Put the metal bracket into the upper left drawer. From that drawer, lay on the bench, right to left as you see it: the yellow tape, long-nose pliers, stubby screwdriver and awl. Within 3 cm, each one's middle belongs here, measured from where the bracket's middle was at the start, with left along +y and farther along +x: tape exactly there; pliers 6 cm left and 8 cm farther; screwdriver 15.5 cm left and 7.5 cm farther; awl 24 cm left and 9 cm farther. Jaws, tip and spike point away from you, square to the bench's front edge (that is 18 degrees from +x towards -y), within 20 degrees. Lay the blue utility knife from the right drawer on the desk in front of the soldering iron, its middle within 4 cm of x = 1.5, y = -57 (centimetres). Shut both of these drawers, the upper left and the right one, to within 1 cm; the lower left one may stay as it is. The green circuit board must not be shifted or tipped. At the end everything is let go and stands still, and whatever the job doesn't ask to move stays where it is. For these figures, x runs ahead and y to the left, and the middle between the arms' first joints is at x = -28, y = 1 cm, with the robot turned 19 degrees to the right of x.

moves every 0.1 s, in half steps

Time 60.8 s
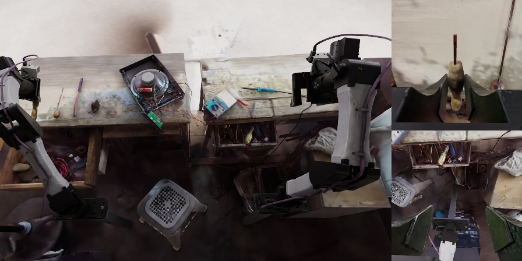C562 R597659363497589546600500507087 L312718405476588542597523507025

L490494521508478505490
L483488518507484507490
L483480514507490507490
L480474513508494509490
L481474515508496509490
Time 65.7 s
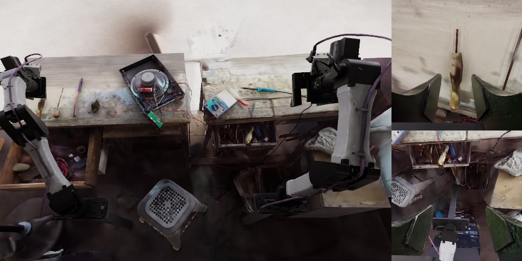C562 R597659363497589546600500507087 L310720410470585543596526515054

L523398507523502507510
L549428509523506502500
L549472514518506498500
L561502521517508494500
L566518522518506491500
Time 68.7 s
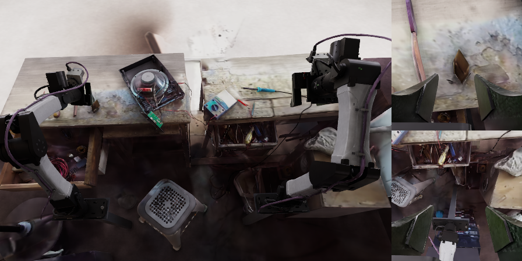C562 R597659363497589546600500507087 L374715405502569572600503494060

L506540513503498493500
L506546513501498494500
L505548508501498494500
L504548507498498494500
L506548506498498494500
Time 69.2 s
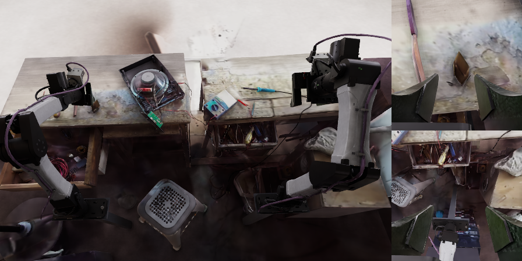C562 R597659363497589546600500507087 L374715406502567574600504494060

L504546507498498494500
L504546507498498494500
L506546506496498493500
L505542504497498495500
L504526502
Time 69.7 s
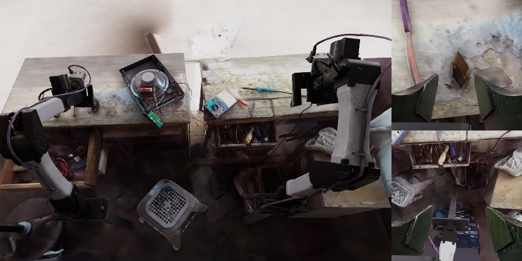C562 R597659363497589546600500507087 L374720406503569573600502494060

L502508503
L502496506
L500496504
hold
hold
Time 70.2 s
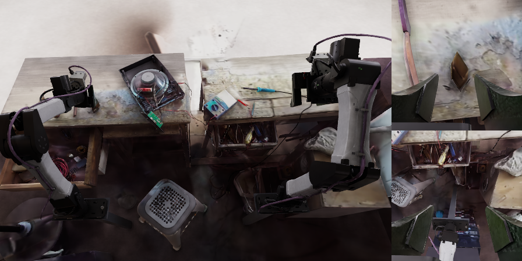C562 R597659363497589546600500507087 L374721407503568573600501495060

hold
L508518497496504500500
L515532493492506503500
L515532493492506503500
L508520495495506503500
L500508496
L495506496
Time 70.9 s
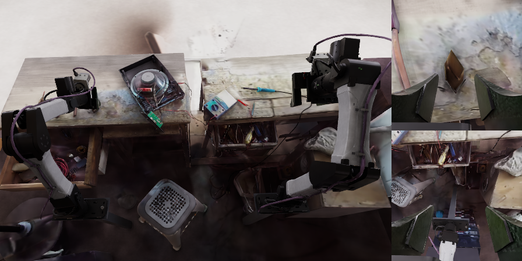C562 R597659363497589546600500507087 L377724406505570571600500493060

L495504496
L495518496497502502500
L495528496
L495530496
L497528495496502500500
L496520498
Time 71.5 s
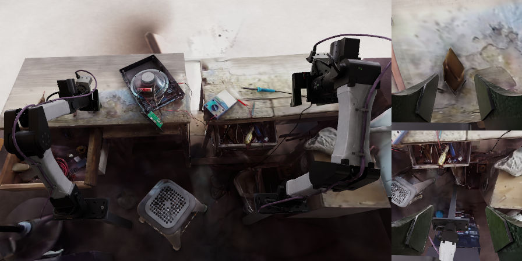C562 R597659363497589546600500507087 L377729406505572570600500492060

L496516500498500501500
L496516500
L497516499497500502500
L494510499498500501460
L494506499498500501460
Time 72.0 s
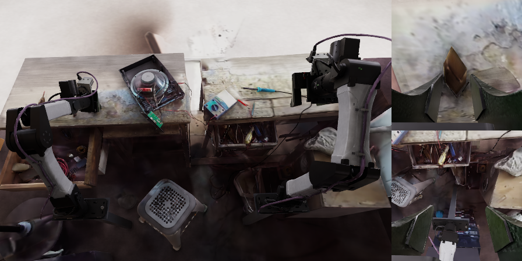C562 R597659363497589546600500507087 L377732406506572569600500492043

L496502500499500503460
L496502500499500503460
L494502499499500503460
L494502499499500503460
L496496500
L496490500
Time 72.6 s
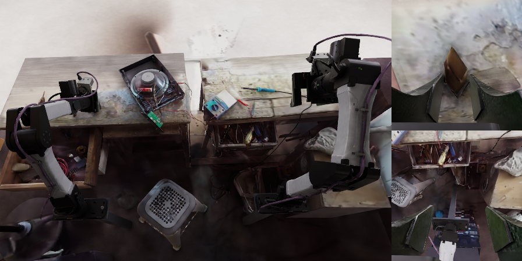C562 R597659363497589546600500507087 L377732406506572569600500491041

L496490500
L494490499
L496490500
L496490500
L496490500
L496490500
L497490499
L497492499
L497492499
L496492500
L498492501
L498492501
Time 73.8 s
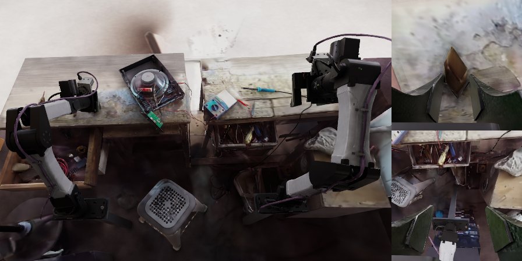C562 R597659363497589546600500507087 L377731405506573568600501491041

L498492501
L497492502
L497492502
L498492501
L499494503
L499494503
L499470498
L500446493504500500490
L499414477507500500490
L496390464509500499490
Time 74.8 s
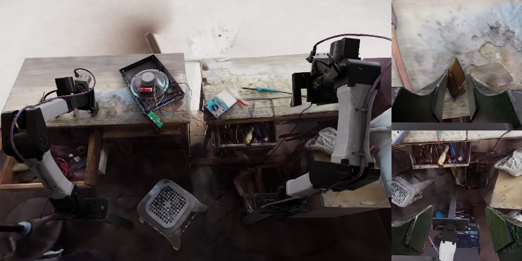C562 R597659363497589546600500507087 L377722404505571570600502491016

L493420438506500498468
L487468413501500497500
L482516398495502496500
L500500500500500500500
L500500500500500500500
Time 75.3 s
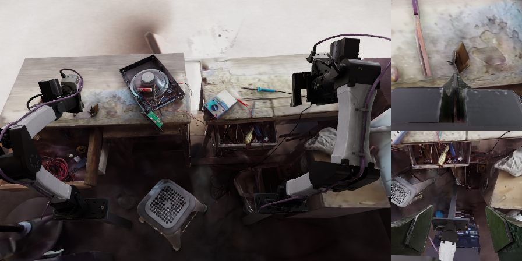C562 R597659363497589546600500507087 L373711393501568573600504495000

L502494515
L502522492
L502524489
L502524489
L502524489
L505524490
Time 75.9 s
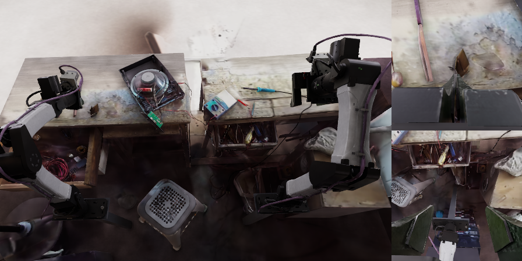C562 R597659363497589546600500507087 L373708396501566575600505494000

L505520492
L502512499
L499504503
L500502504
L500500504
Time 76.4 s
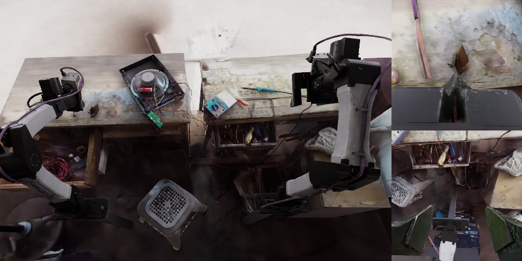C562 R597659363497589546600500507087 L374710395502567574600504494000

L500500504
hold
hold
hold
hold
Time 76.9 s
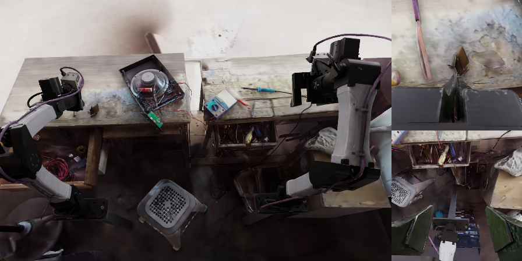C562 R597659363497589546600500507087 L374710395501567575600505494000

L500504500
L508506509496510498530
L514508517493522497530
L521514525492532495540
L525516529490538495532
L521530515491530494524
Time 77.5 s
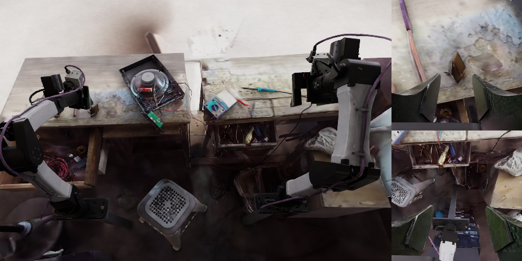C562 R597659363497589546600500507087 L376712400510568573598503483057

L514544503492522495508
L508556495492514495500
L503562493493510497500
L501562494496506498500
L498556497
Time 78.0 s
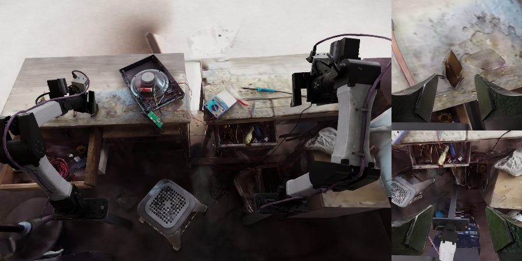C562 R597659363497589546600500507087 L378722399515571569597501477061

L498534501
L498516504
L498506504
L498508501
L499522498496506498500
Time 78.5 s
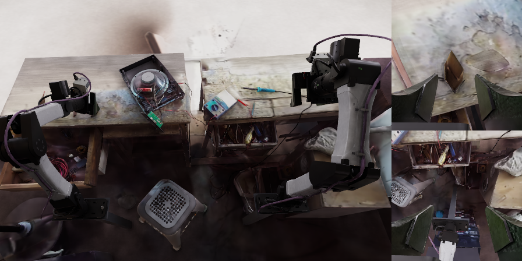C562 R597659363497589546600500507087 L378724400515570570597501477061

L498534497496506498500
L500534496493504497500
L501530497494504499500
L501524497
L500522500
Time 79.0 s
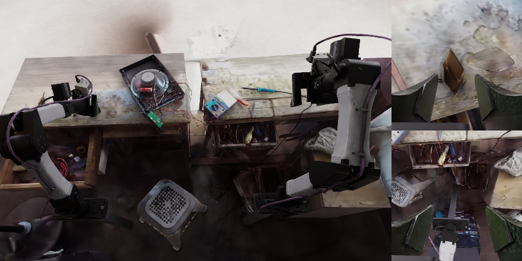C562 R597659363497589546600500507087 L377728400516571568597500476061

L500522500496504498500
L501524497
L501520497496502498460
L501512497499502498460
L501508497499502498460
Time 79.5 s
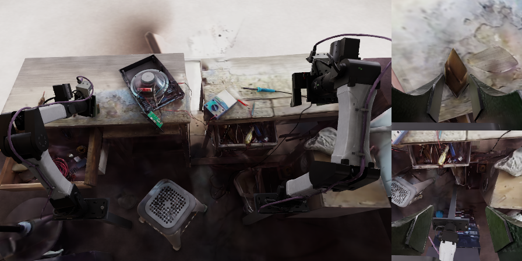C562 R597659363497589546600500507087 L377731400517572568597500476041

L501508497499502498460
L501508497496502498460
L501508497496502498460
L501502497
L501496497
L501496497
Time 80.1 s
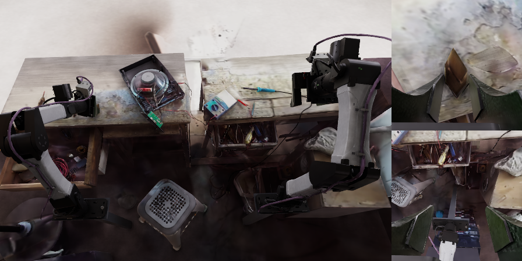C562 R597659363497589546600500507087 L378731400517572568597500476041

L501496497
L501496497
L501496497
L501498497
hold
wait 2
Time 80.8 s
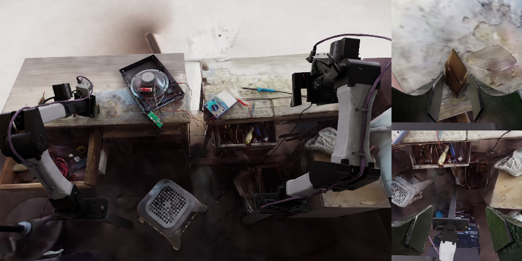C562 R597659363497589546600500507087 L378731399518573566597499475041

L498496501
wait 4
L496478500503500501490
L493460497
L482428487507500500490
L477398479510500501490
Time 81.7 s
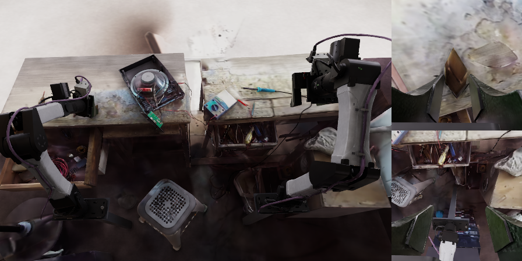C562 R597659363497589546600500507087 L376729398518574565597498476041

L464394462514502503490
L458408449514502503490
L465442444510504501490
L470480427
L473500417501506497490
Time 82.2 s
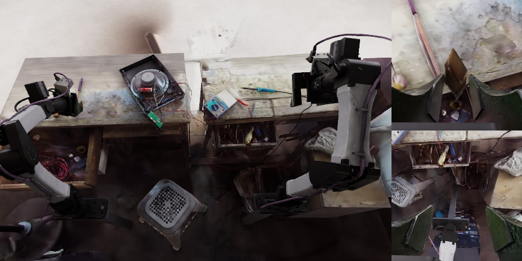C562 R597659363497589546600500507087 L365715390516569571597501478041

L467502412502506499490
L480492435506506501490
L477488441508506502490
L477490439508508502490
L464494425507506500490
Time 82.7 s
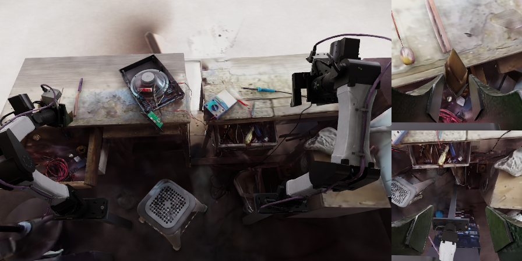C562 R597659363497589546600500507087 L356716377515568572598501478041

L477494441507506500490
L477500448507508500490
L472508452507510500490
L457514444507508500490
L449524450506508498490
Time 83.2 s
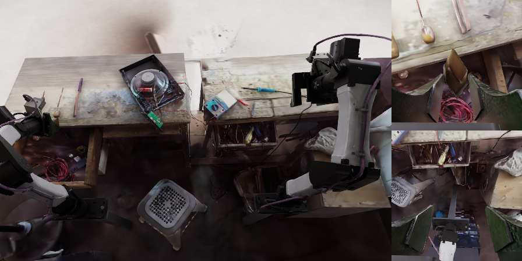C562 R597659363497589546600500507087 L343715367513564576598504480041

L453538459505510497490
L453548468503512493490
L468530483502510496490
L462520489507510500490
L459522491509510499490
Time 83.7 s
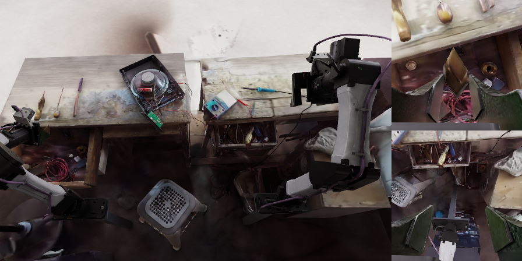C562 R597659363497589546600500507087 L332722362514563576598504479041

L443536484508508497490
L464532485504506495490
L476540492504506495490
L483550499505508497490
L477562501504506495490
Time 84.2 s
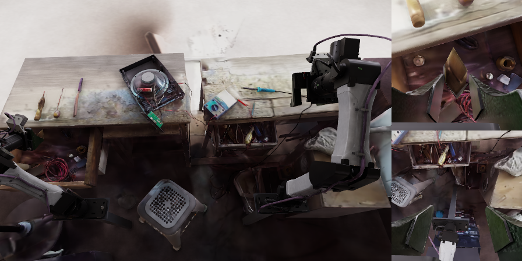C562 R597659363497589546600500507087 L321731359516562577597503477041

L479574504503504498490
L483574514506504501490
L485576521508504505490
L490554521508504505490
L490548521508504505490
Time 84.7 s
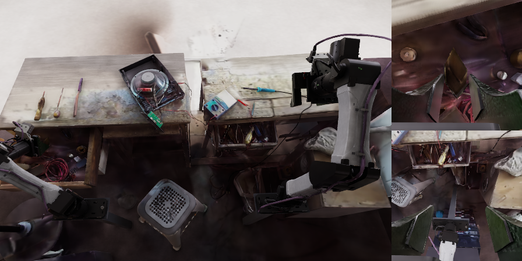C562 R597659363497589546600500507087 L318747359518562576597500477041

L489544524509504506490
L494534520508504505490
L504522514507502503490
L506504513506502501490
L508500512506504501490
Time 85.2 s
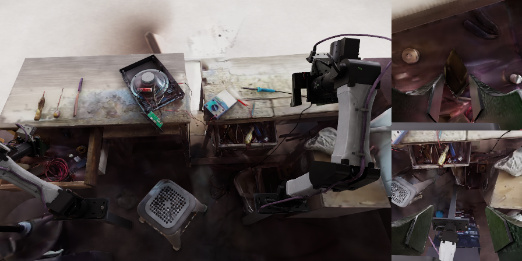C562 R597659363497589546600500507087 L315752361515561578597504477041

L513502509
L514502508
L513524509
L510542505
L511554502
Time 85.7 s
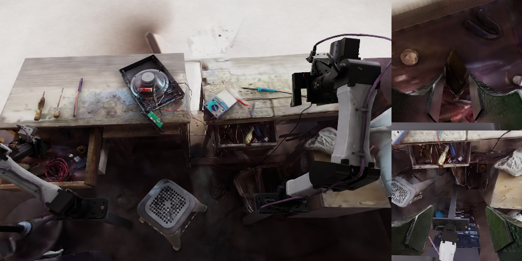C562 R597659363497589546600500507087 L316755361516560578597504477041

L511538502
L506528506
L503522508
L507524507
L509514506501502497518
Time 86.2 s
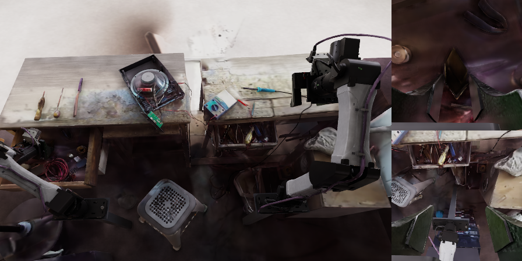C562 R597659363497589546600500507087 L316760361516560579597505477041

L506504506499502498518
L508504505499502498517
L508502505
L502492506500500500500
L496480509502500503500
L496482509
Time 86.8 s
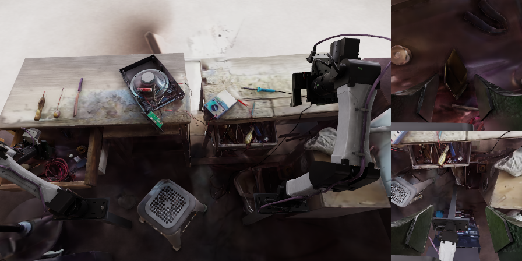C562 R597659363497589546600500507087 L316760361516559579597505477058

L496482509
L498482508
L498482508
L498482508
L498482508
L498484508
L497484507
